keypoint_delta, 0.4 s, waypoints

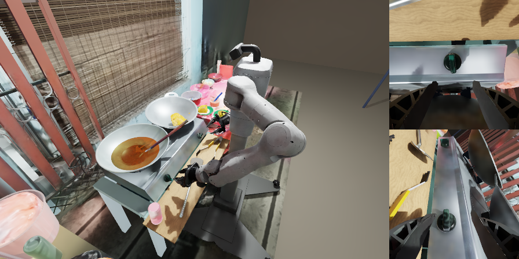R 108 787 981, -84 30 -44, -47 -82 33, 56. L -86 774 576, -72 58 38, -47 -1 -88, 56. Camera 1103, 0 62 78, 100 0 0

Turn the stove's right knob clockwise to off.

done
